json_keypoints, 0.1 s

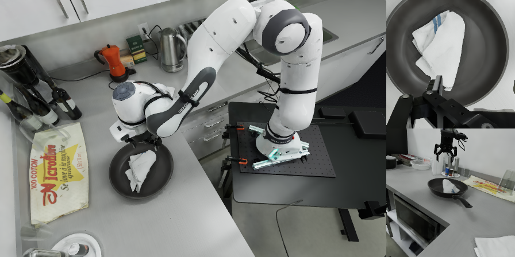R 579 122 453, 0 0 -100, -100 9 0, 85. Camera 359 527 1218, 3 -56 -83, -100 -5 0
{"arm": {"points": [578.8, 122.5, 573.5, 630.8, 117.7, 453.4, 526.6, 126.9, 453.5]}}

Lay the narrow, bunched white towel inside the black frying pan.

{"arm": {"points": [581.9, 123.6, 572.0, 634.0, 119.1, 452.0, 530.0, 128.5, 452.0]}}
